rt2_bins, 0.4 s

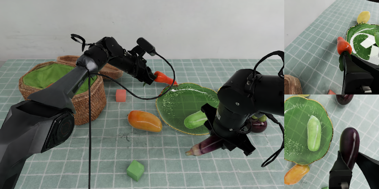R 308 -182 90, 22 -17 -96, -85 -52 -10, 38. L 567 -14 97, 36 -63 -69, -88 -48 -2, 10. Camera 16 33 517, 74 -2 -68, -2 -100 1

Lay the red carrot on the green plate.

0 128 128 128 128 128 128 181 124 127 169 108 120 131 255
